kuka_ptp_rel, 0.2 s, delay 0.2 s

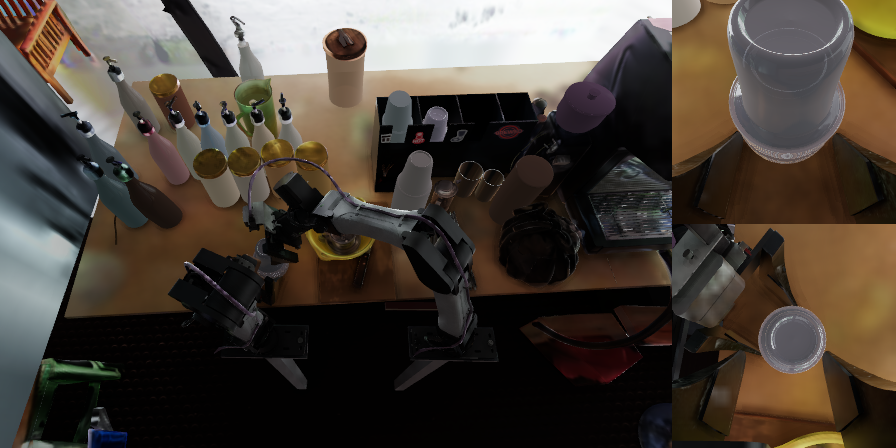R joints 56 111 81 -19 -34 -31, 205 214 124, -15 77 -62, 98 18 -2, 74. L joints 64 82 8 -20 75 94, 182 249 20, 86 -44 -27, -46 -89 1, 87. Camera -194 37 986, 48 2 -88, 2 -100 -2

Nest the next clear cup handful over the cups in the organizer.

R: PTP_REL {A1 0.36, A2 0.98, A3 0.40, A4 0.78, A5 0.28, A6 0.39}
R: GRIP(74.8)
L: GRIP(87.0)
